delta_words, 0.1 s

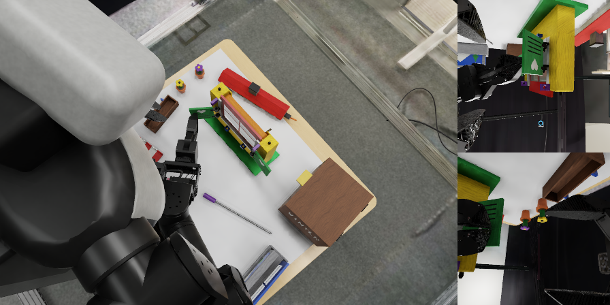R -102 1003 371, 11 34 93, 4 -94 34, 0. L -187 973 364, 92 1 -38, 1 -100 0, 92. Camera 1142, 0 97 25, 100 0 0

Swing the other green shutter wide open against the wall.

R right 1 away 17 tipaway 0 L right 0 tipaway 0 open 1
